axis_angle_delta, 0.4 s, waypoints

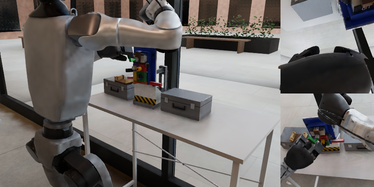R 354 -101 344, 70 -6 -71, 21 97 12, 31, tips -25 67 129, -26 106 126, -56 47 56. L 289 9 235, 89 -11 -44, 7 -93 37, 27, tips 11 61 125, 9 94 130, 44 34 51. Camera -389 -638 381, 72 62 -30, 65 -76 0

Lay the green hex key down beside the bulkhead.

right position: 0.0 0.0 0.0; gripper: 3.7; thumb: 0.0 0.1 0.0; index: 0.0 0.0 0.0
left position: 1.3 -0.3 -1.3; rotation: 0.92 -0.39 -0.07 0.6; gripper: 2.4; thumb: 0.0 0.0 0.0; index: 0.0 0.0 0.0
